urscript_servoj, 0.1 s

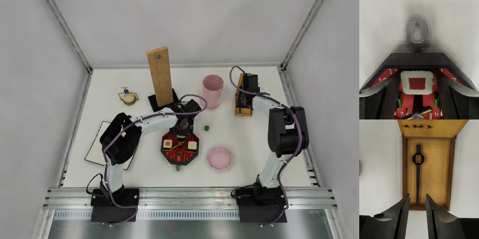R joints 4 107 66 -11 7 8, 442 -285 59, 63 -8 -77, -13 -99 1, 21. L joints -48 114 81 -43 -14 -40, 283 23 46, 32 -1 -95, -9 -100 -2, 52. Camera -160 2 970, 49 3 -87, 0 -100 -3
servoj([0.0698, 1.8720, 1.1597, -0.1981, 0.1214, 0.1436]) # right
rq_move(194) # right
servoj([-0.8302, 1.9961, 1.4104, -0.7436, -0.2440, -0.6964]) # left
rq_move(101) # left

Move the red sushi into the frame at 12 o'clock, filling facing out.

servoj([0.0700, 1.8773, 1.1595, -0.2085, 0.1211, 0.1443]) # right
rq_move(195) # right
servoj([-0.8233, 1.9911, 1.4134, -0.7367, -0.2209, -0.6949]) # left
rq_move(100) # left
